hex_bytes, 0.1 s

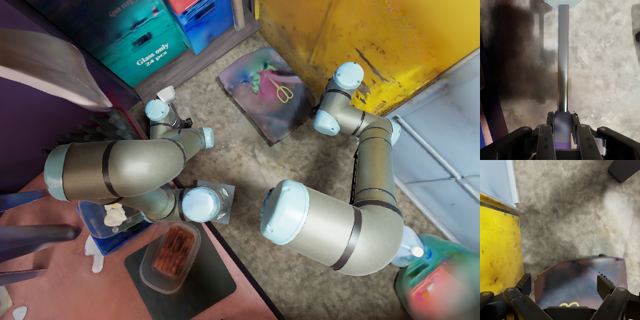R 241 1003 310, 0 100 0, -85 0 -53, 85. L -359 1132 265, 0 100 -1, 91 0 42, 25. Camera 1391, -8 99 11, 100 9 0

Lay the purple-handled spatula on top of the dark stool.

8407FA7DA7FE80180E0547F884E7F38037FC7F2E22
